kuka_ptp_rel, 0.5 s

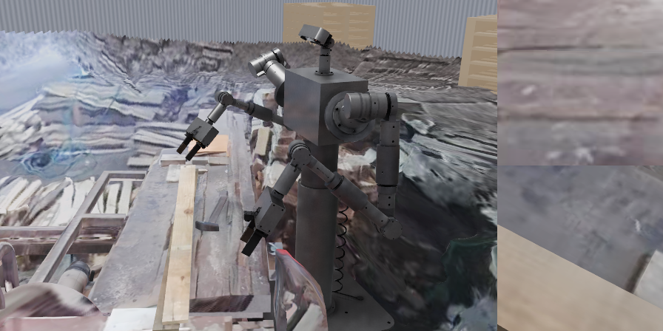R joints 70 -96 -67 -133 35 71 -12, 375 -418 149, 69 10 -72, 21 -98 5, 78. L joints 84 105 -90 -131 -6 100 -1, 400 424 151, 50 -9 -86, -29 -95 -7, 78. Camera 854 1673 873, -32 -88 -34, -94 35 0

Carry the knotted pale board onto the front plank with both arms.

R: PTP_REL {A1 25.95, A2 12.08, A3 -5.90, A4 7.74, A5 3.94, A6 29.75, A7 -3.82}
R: GRIP(77.0)
L: PTP_REL {A1 -21.10, A2 -12.17, A3 1.11, A4 20.90, A5 -20.15, A6 7.22, A7 20.10}
